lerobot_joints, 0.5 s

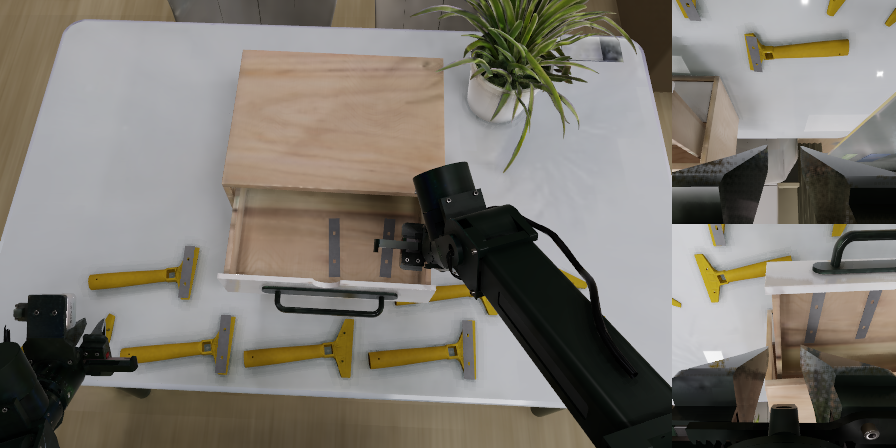R joints 17 110 82 -41 6 20, 423 -141 240, 32 4 -95, 6 100 6, 29. L joints 19 72 21 11 14 12, 312 318 235, 74 0 -67, 1 100 1, 24. Camera 154 -14 969, 39 1 -92, 1 -100 -1
{"right_j1.pos": 17.1, "right_j2.pos": 109.7, "right_j3.pos": 81.7, "right_j4.pos": -41.5, "right_j5.pos": 6.0, "right_j6.pos": 20.1, "right_grip.pos": 34, "left_j1.pos": 19.0, "left_j2.pos": 72.3, "left_j3.pos": 20.9, "left_j4.pos": 10.9, "left_j5.pos": 14.5, "left_j6.pos": 12.0, "left_grip.pos": 29}

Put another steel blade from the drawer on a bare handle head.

{"right_j1.pos": 22.1, "right_j2.pos": 130.6, "right_j3.pos": 101.3, "right_j4.pos": -45.7, "right_j5.pos": 9.7, "right_j6.pos": 27.0, "right_grip.pos": 35, "left_j1.pos": 19.0, "left_j2.pos": 72.3, "left_j3.pos": 20.9, "left_j4.pos": 10.9, "left_j5.pos": 14.5, "left_j6.pos": 12.0, "left_grip.pos": 28}
